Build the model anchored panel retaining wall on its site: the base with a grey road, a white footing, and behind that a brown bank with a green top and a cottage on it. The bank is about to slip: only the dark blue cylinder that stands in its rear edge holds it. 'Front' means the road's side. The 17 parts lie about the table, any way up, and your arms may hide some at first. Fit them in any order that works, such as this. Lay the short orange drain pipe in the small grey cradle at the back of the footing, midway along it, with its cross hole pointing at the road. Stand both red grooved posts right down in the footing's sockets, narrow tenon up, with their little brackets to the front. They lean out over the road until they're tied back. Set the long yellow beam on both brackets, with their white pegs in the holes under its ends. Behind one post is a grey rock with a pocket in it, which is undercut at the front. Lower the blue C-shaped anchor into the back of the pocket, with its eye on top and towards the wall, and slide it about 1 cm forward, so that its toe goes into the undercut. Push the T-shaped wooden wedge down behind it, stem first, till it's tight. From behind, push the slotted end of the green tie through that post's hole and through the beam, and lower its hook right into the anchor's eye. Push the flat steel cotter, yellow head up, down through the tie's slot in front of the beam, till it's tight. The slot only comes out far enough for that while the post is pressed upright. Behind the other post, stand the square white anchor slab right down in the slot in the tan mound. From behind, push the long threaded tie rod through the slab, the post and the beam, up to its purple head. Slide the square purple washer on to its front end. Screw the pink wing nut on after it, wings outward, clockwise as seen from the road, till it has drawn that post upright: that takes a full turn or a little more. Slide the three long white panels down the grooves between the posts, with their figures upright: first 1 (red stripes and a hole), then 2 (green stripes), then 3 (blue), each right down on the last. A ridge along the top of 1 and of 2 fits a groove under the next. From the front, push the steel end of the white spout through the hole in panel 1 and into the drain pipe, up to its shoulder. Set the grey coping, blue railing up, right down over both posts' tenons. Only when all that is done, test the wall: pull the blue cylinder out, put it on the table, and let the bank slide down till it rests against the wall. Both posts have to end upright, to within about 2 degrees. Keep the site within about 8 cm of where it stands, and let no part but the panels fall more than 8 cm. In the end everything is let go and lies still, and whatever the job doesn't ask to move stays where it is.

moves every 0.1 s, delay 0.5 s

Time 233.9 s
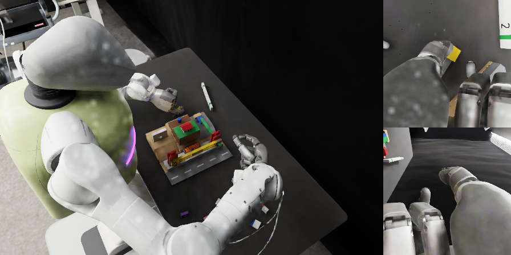C553 R542699390439515578433438459026e495664287 L486746470559560554573489432034e365700457

L503506501
L502503500
hold
L500499500501500500476
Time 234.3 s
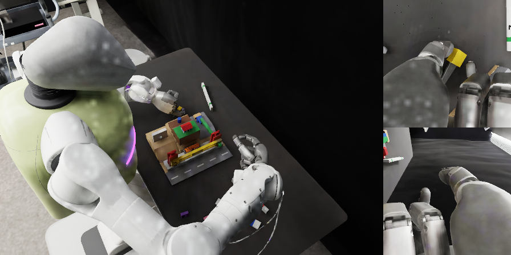C553 R542699390439515578433438459026e495664287 L487750471559560554573489433031e367701456

L500499500501500500476
L500500500500500500486
L500500500500500500486
L500500500500500500486
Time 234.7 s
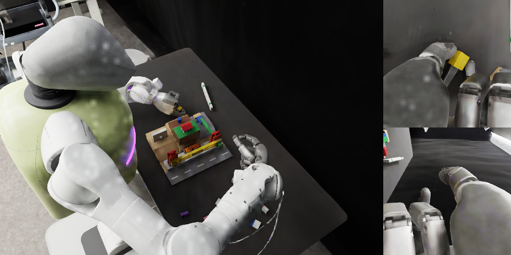C553 R542699390439515578433438459026e495664287 L488752471559560553573489432025e368701456

L500499500
L500497500
L500493500
L500490500
L500479500
L500469500
L500481501
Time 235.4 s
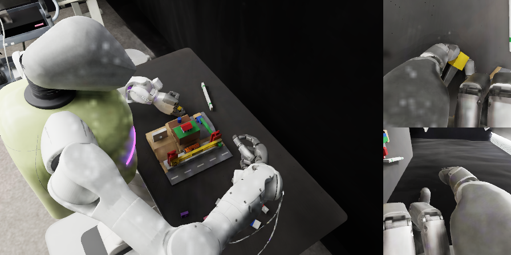C553 R542699390439515578433438459026e495664287 L488752471559560554573489432016e368701456

L499496501
hold
hold
hold
